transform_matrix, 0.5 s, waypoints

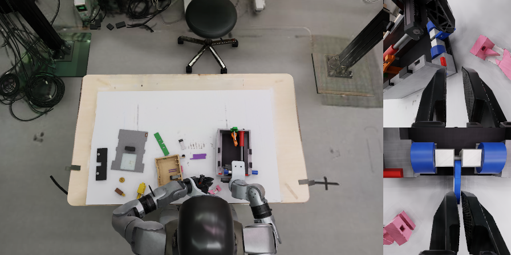R 193 -140 24, 31 -2 -95, -5 -100 0, 5. L 181 -49 60, 24 -81 -53, -71 23 -66, 14. Camera 65 38 1115, 31 -1 -95, -1 -100 1
right matrix: 0.949 -0.052 0.312 0.193 -0.049 -0.999 -0.017 -0.140 0.313 0.001 -0.950 0.024; gripper: 0.005
left matrix: -0.660 -0.712 0.238 0.181 -0.539 0.228 -0.811 -0.049 0.523 -0.664 -0.535 0.060; gripper: 0.014

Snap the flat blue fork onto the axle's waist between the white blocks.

right matrix: 0.949 -0.052 0.312 0.200 -0.049 -0.999 -0.016 -0.139 0.312 -0.001 -0.950 0.025; gripper: 0.000
